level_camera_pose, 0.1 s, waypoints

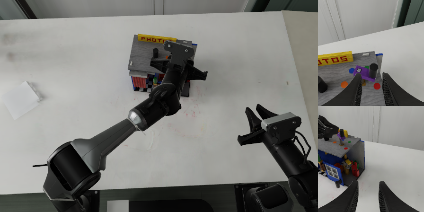R 262 653 227, -28 38 88, 95 1 30, 25. L 77 685 412, 24 50 83, 96 1 -28, 25. Camera 957, 1 94 35, 100 -1 0
R566663307472538588595501530025 L519671353524550583596501472025

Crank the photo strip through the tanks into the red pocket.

done
